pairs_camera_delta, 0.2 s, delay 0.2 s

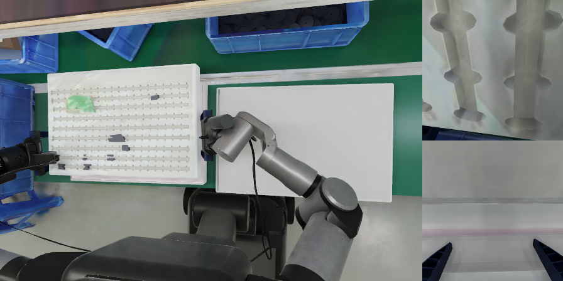R -35 -17 940, -32 -1 95, 2 100 2, 102. L -617 33 1046, 22 -18 96, 2 98 18, 102. Camera 995, -22 1 -98

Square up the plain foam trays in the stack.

R: position x=-8 y=+0 z=+9 rotation rx=-1.5 ry=-1.0 rz=+0.4 | L: position x=+7 y=+5 z=+3 rotation rx=-0.1 ry=-0.2 rz=+0.0
